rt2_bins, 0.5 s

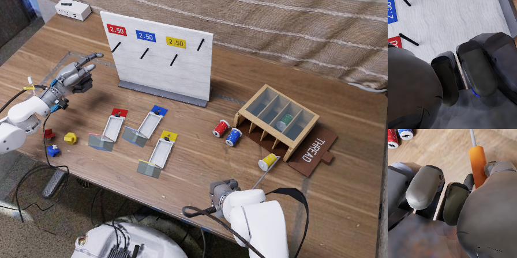R 412 -357 58, 46 -49 -74, -27 -87 41, 18, tips -12 -153 232, -9 -175 232, 4 -138 136, 28 -137 128, 37 -151 114. L 664 208 173, 40 -90 16, 84 29 -47, 95, tips -67 117 222, -70 226 219, -24 140 125, -1 144 121, 16 150 113. Camera 84 -330 901, 52 18 -84, 33 -94 0

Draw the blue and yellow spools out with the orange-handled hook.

0 133 126 131 137 117 127 255 128 128 128 128 128 128 128 128 128 128 128 128 128 128 128 128 128 128 128 128 128 0 128 128 128 128 128 128 128 128 128 128 128 128 128 128 128
